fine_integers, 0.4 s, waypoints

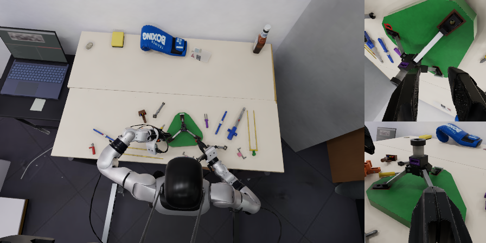R 241 -65 78, 78 63 -4, 63 -78 1, 0. L 261 92 98, 27 -56 -78, 31 82 -49, 28. Camera -13 14 1079, 33 1 -94, 6 -100 1
24138,-6540,7758,-18701,-6761,-18011,0,26126,9156,9794,3119,26524,-7918,2844

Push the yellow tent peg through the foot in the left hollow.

23859,-6727,6710,-19097,-6791,-17651,0,26980,13377,8153,5711,26231,-4009,2714
